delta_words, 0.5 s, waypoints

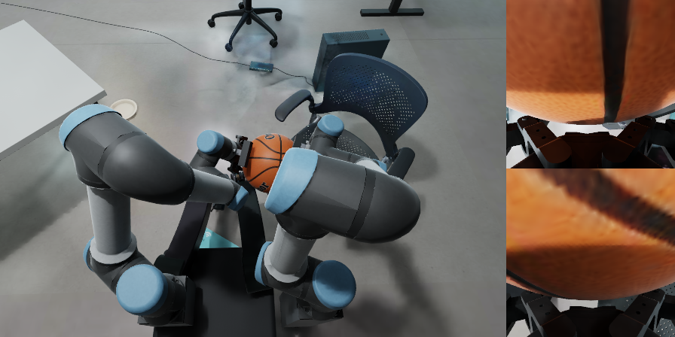R 187 959 551, -18 98 -3, 30 8 95, 85. L -31 965 631, 36 86 36, -24 46 -86, 85. Camera 1622, 0 86 51, 100 0 0

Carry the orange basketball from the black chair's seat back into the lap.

R left 29 up 2 near 13 tipnear 1 ccw 2 tipleft 2 L left 21 up 5 near 22 tipnear 2 ccw 1
